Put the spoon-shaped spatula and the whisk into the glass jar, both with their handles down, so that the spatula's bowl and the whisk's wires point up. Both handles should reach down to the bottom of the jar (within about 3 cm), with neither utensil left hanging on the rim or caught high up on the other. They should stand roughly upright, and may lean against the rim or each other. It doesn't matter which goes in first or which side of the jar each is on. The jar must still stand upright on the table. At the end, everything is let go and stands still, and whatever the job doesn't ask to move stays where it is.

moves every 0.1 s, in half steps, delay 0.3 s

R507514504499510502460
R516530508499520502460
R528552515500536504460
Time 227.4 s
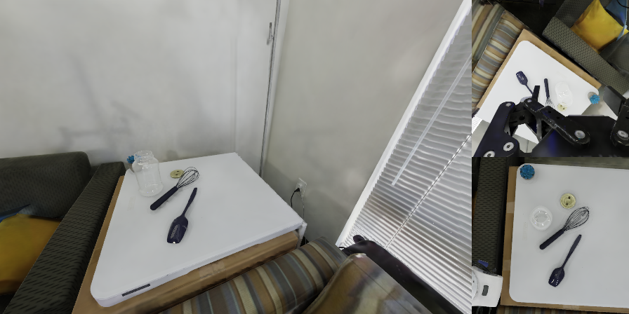C527 R404487319494600503415493552088e378422200

R539568520502548505463
R544578523501556507472
R543580525501560507481
R543580525503560508490
R541578526503562508500
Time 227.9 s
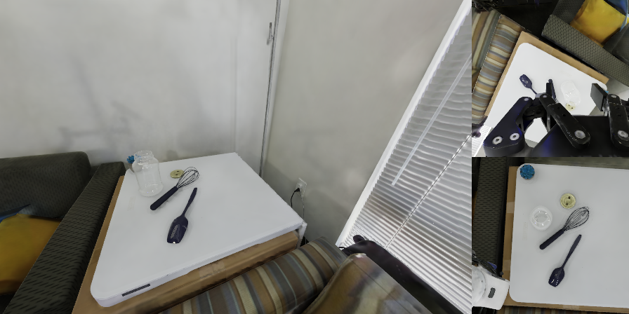C527 R408494320493600503424493564054e378422202

R541576526503562508500
R540576523503562508500
R541576526503560508500
R541576526502560510500
R541576526500562509500
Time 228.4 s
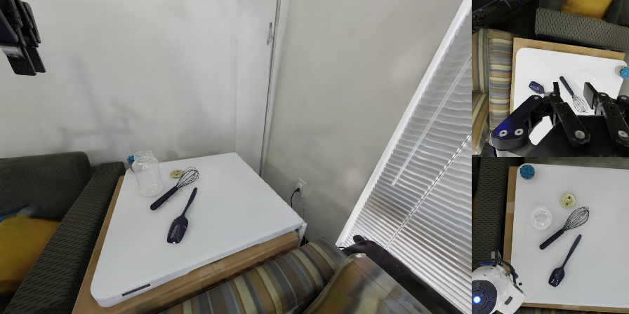C527 R416509324492599506451491587040e381422208

R541576526500562509500
R541578526501562507500
R540578527503560508500
R541578526503560508500
R541578526503562508500
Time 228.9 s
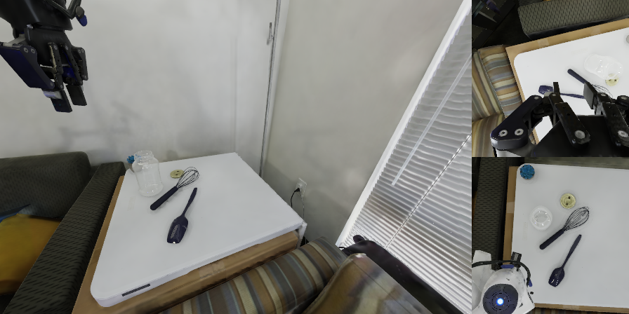C527 R423523328490599509486489598040e386423215

R543578527502562510500
R543578527500562509500
R545578526500562509500
R545578526501562507500
R546576528503560508500
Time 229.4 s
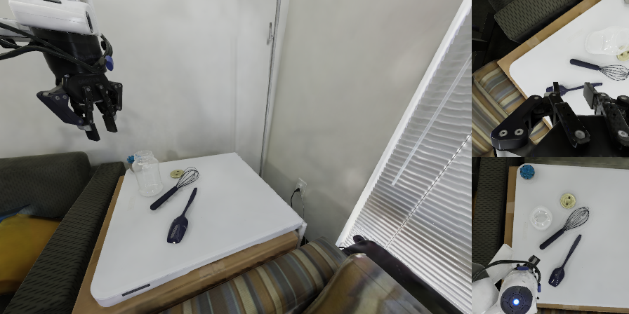C527 R431538332491599513521489597040e392425224

R548576529503560508500
R547576531503560508500
R549576532500562509500
R547576536500562509500
R548576538501562507500
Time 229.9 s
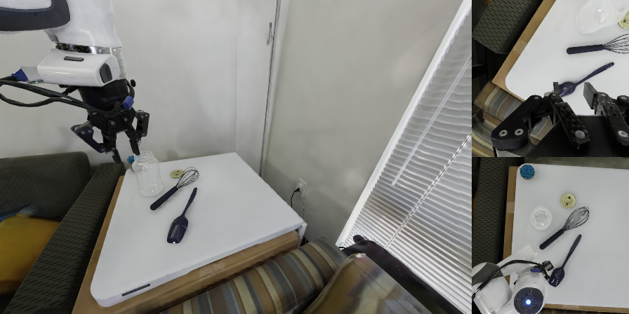C527 R438553335492598516555490583040e399429233

R546578542503560508500
R546580542503560508500
R546580542503560508500
R549580541501562507500
R549578541501560507500
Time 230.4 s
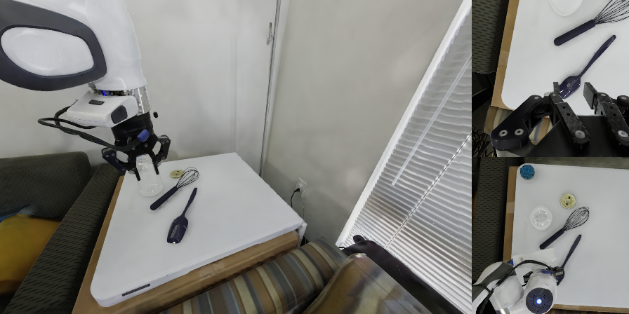C527 R446567338495598518581494558040e405435242

R544574541502556505500
R535556536503544504500
R533548533501538503500
R527538530501534503500
R528532528501532503500
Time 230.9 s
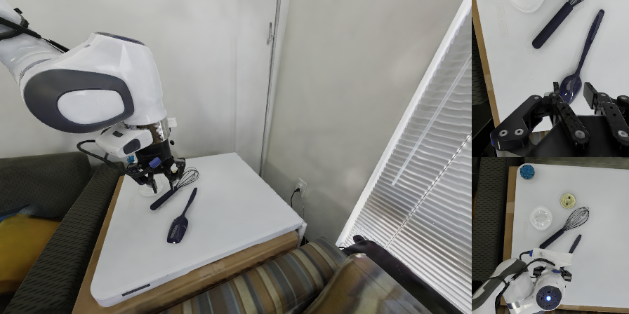C527 R453582341497598520596498528040e410443252

R525528526504528502500
R521524524502524501500
R517518520502518501500
R517514520502518501500
R515514519502516501500
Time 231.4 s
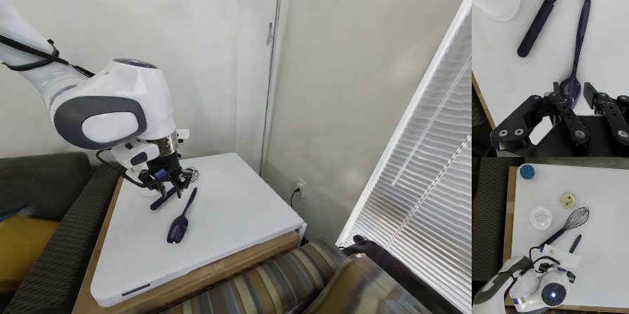C527 R457589344498598520599499510040e412449258

R518514518503518499500
R518516518503518499500
R514514516503514499500
R511508517502510501500
R510504516503508499500
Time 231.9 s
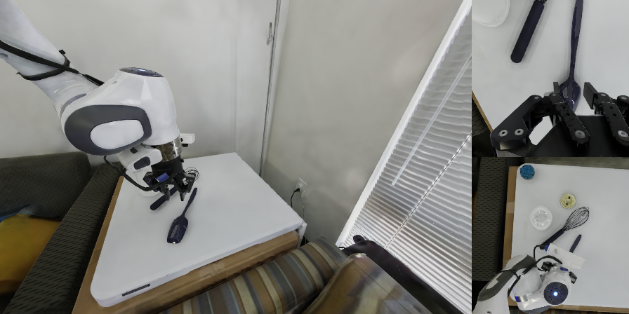C527 R458592345499598520600500502040e412452260

R509500514503506499500
R507498513503506499500
R508498511503506499500
R506500510
R503500506
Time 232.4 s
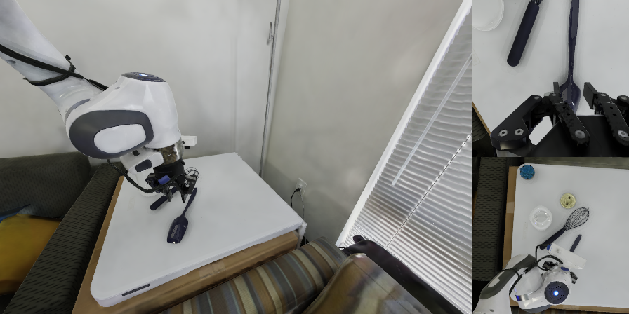C527 R459593346500598520600500499040e412453261

R503502504
hold
hold
hold
hold
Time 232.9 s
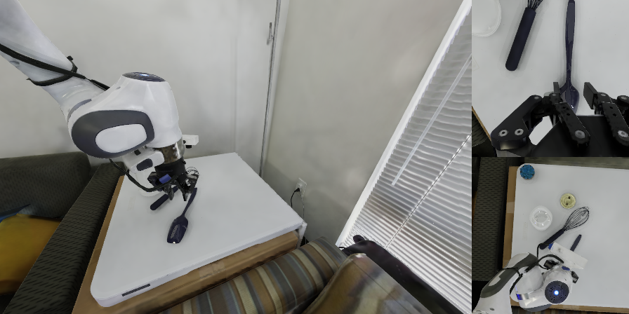C527 R460593347501598521600500497040e412454262

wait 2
R504522502
R509548505
R512568508
R512578511
R511574513
R509552514
R506538514
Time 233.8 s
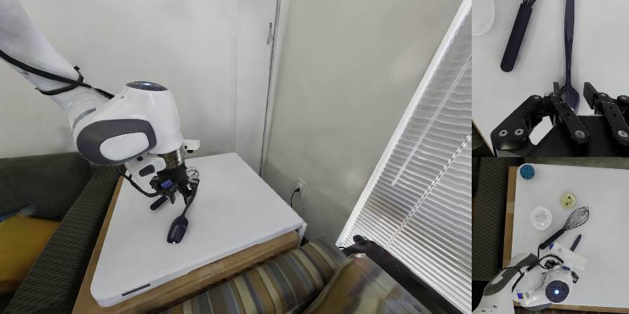C527 R461598347501598520600500496040e413457264

R503528515
R502524514
R500522513
R498520512
R499520511
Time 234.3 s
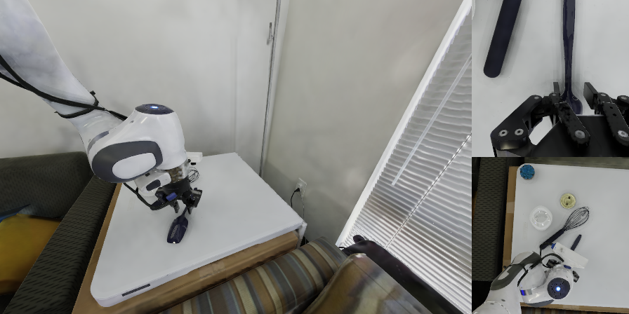C527 R462608348502598520600499495040e415465268

R499520511
R499520511
R497516510
R498510508
R498504508
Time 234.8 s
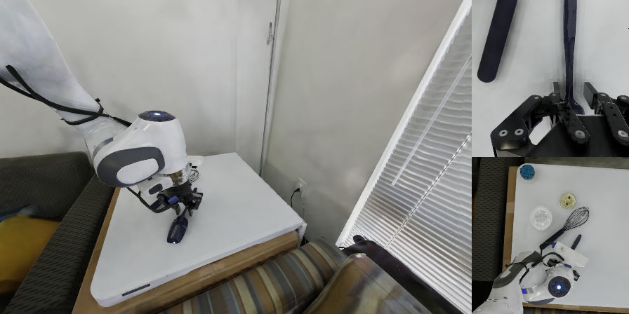C527 R463612349502598520600499495040e416468269

R499502506
R497500505
R498500504
hold
hold
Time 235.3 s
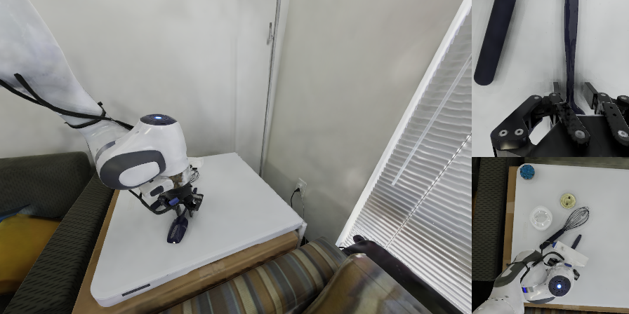C527 R462613350502598520600499495040e416469270

hold
hold
hold
hold
hold
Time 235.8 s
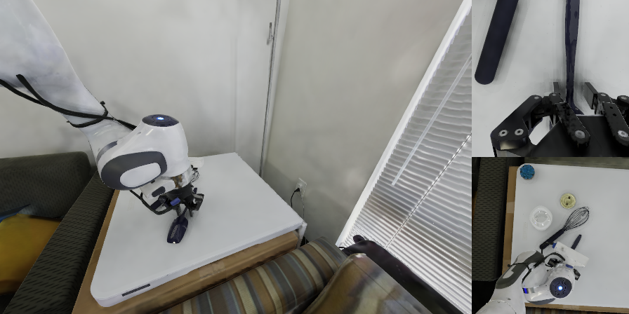C527 R463613350501598521600500497040e418469269

hold
hold
R500500500498502499460
R500500500498502499460
R500500500498502499462
R500500500498502499471
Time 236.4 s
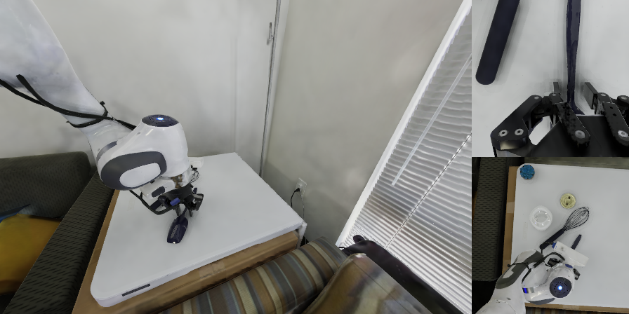C527 R462613350500598521600500497039e418469269

R500500500498502499480
R501500498498502499488
R501500498498502499489
R501500498497502501489
hold
